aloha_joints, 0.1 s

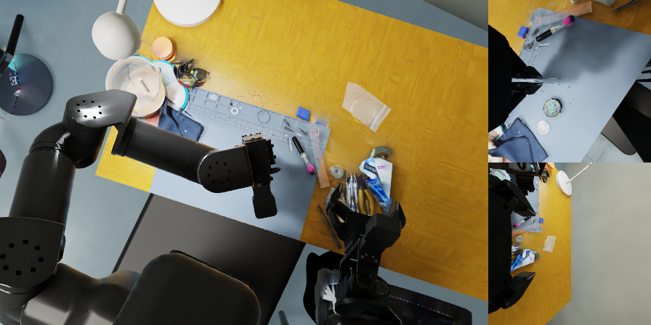R joints 27 -11 -10 -161 -30 78 -8, 364 -217 250, 82 14 -56, 15 -99 -3, 107. L joints -47 24 -96 -101 -47 33 -81, 348 25 34, 14 10 -98, -60 80 0, 8. Camera 265 10 1281, 4 2 -100, 44 -90 0
[-0.826, 0.425, -1.677, -1.759, -0.817, 0.571, -1.409, 0.08, 0.463, -0.197, -0.182, -2.806, -0.516, 1.355, -0.145, 1.00]

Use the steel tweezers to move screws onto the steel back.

[-0.822, 0.445, -1.678, -1.775, -0.828, 0.589, -1.413, 0.08, 0.463, -0.197, -0.182, -2.806, -0.516, 1.355, -0.145, 1.00]
